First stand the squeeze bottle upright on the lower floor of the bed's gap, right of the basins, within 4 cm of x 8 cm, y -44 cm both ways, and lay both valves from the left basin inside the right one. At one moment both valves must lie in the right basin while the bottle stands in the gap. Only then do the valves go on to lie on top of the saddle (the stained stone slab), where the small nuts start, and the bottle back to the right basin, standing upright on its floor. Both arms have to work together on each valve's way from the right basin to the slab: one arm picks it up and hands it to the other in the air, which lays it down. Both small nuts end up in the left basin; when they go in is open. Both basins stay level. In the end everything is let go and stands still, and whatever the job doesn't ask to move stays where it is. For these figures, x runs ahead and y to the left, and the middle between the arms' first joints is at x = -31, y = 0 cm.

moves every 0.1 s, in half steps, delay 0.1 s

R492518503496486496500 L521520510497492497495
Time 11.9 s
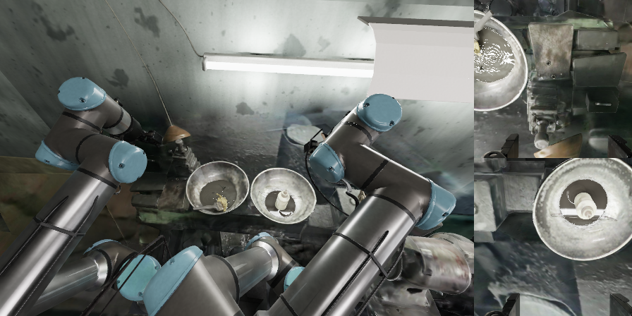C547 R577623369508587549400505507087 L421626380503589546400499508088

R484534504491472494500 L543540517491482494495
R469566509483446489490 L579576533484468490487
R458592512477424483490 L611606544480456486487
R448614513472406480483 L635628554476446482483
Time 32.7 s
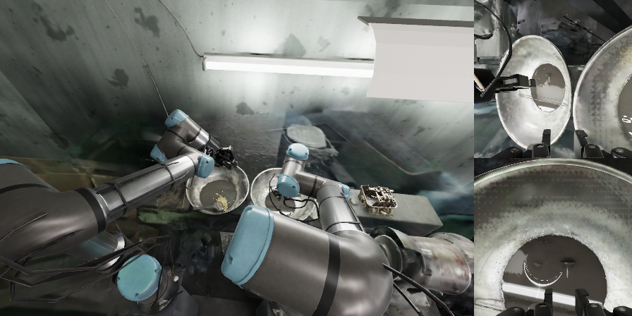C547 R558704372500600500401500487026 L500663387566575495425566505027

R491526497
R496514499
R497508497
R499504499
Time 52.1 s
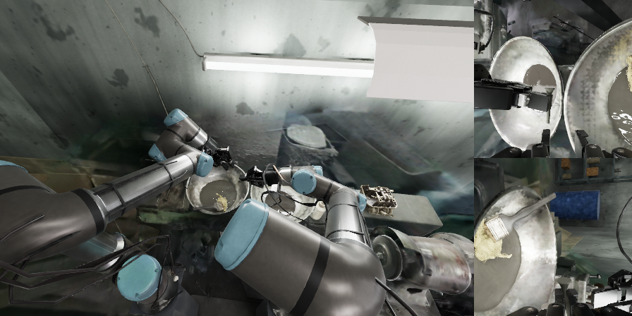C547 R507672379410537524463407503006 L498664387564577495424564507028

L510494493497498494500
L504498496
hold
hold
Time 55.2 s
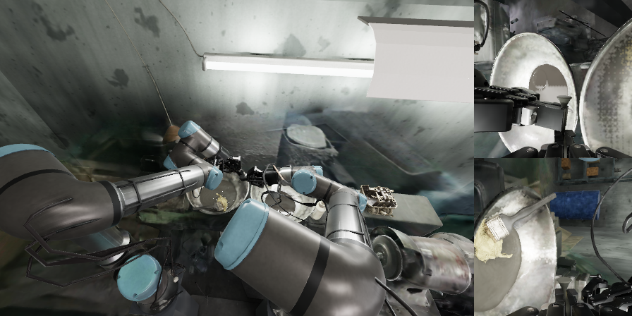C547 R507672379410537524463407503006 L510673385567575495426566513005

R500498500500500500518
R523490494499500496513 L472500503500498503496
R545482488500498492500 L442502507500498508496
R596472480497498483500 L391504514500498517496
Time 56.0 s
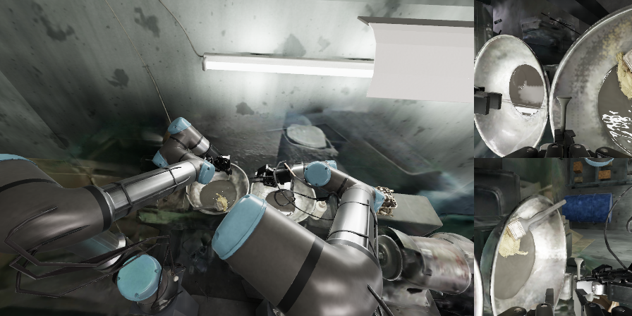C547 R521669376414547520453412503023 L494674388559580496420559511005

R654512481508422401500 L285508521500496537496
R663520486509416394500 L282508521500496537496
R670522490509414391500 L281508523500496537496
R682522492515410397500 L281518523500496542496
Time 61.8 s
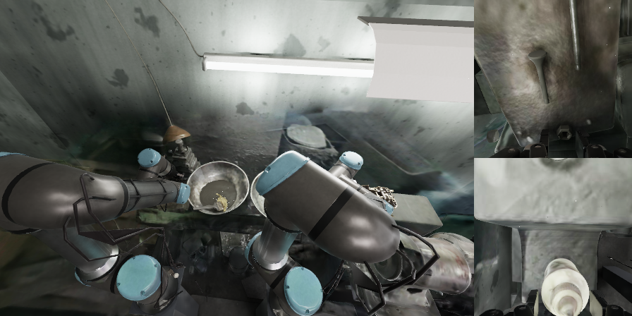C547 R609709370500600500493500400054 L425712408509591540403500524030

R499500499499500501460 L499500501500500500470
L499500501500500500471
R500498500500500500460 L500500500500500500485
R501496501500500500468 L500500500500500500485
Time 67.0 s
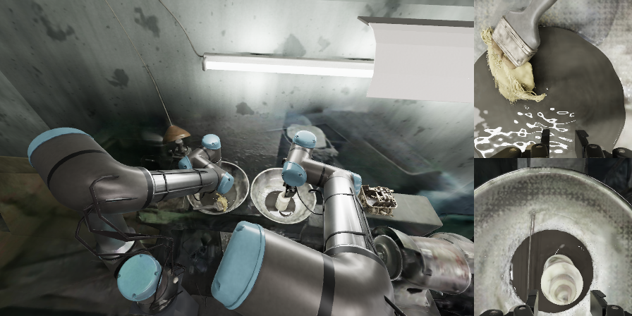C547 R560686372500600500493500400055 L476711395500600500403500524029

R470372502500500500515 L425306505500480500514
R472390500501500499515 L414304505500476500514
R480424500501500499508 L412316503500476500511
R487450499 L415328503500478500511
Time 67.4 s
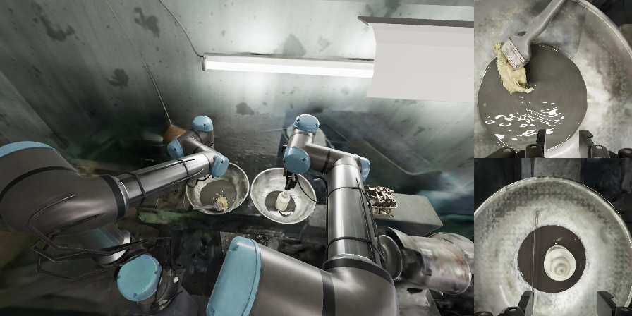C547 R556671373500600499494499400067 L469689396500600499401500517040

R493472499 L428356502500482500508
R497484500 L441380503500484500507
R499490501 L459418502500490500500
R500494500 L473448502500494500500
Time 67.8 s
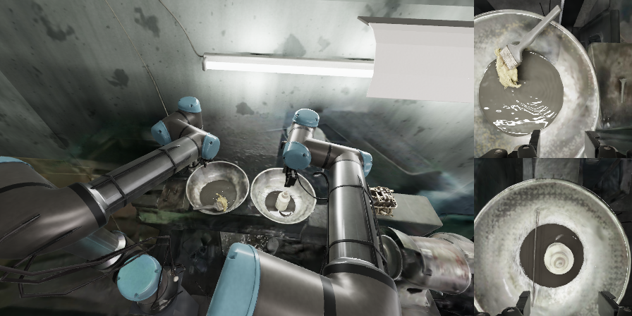C547 R555667373500600500494500400069 L460671397500600499400500509049

R500496500 L486472500
L493486501
L497492500
L499496501
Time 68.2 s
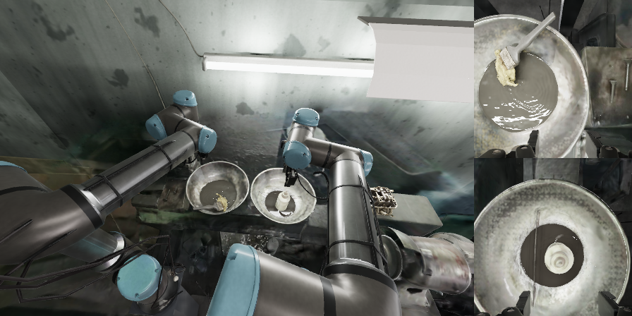C547 R555666373500600500494500400069 L457667397500600499400500507050

hold
hold
hold
hold
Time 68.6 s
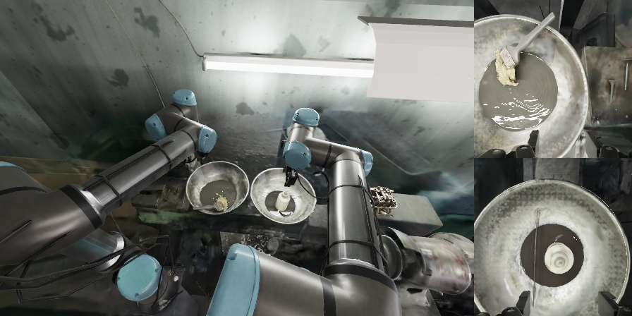C547 R555666373500600500494500400069 L457666397500600499400500507050

hold
hold
hold
hold
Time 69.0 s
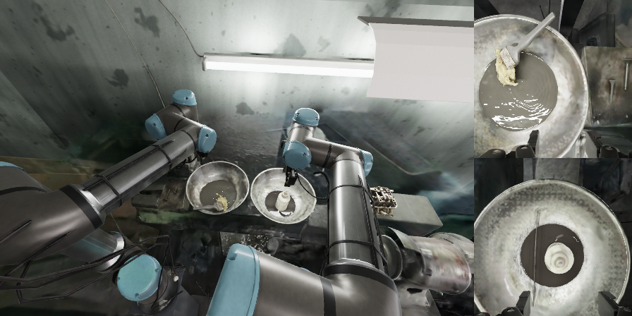C547 R555666373500600500494500400069 L457666397500600499400500507050

hold
hold
hold
hold
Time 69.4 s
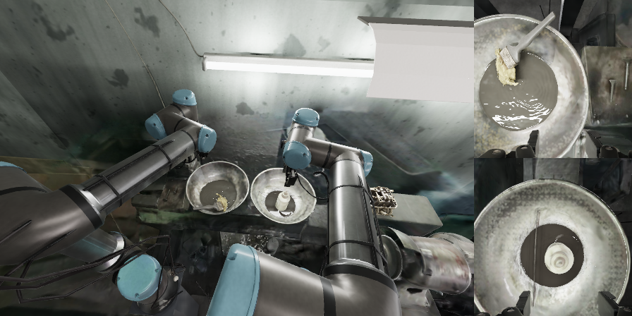C547 R555666373500600500494500400069 L457666397500600499400500507050

hold
hold
hold
hold
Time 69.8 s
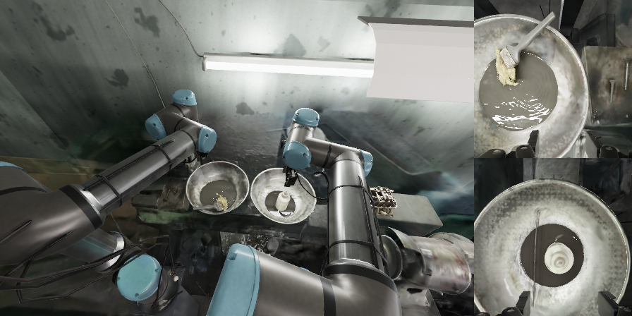C547 R555666373500600500494500400069 L457666397500600499400500507050

done
